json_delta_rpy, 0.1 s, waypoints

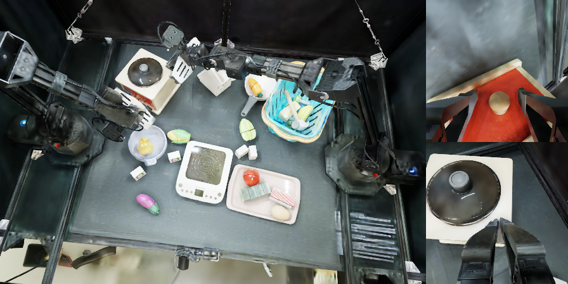R 246 174 124, 28 74 -62, 94 -35 2, 0. L 139 280 52, 60 25 -76, 37 76 54, 47. Camera -299 -10 877, 36 2 -93, 9 -100 2

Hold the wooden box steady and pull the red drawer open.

{"right": {"position": {"x": -0.2, "y": -1.6, "z": -10.8}, "rotation": {"roll": -1.4, "pitch": 0.8, "yaw": -0.5}}, "left": {"position": {"x": 0.2, "y": -0.4, "z": 1.0}, "rotation": {"roll": -0.5, "pitch": 0.1, "yaw": -0.1}, "grip": 0.75}}
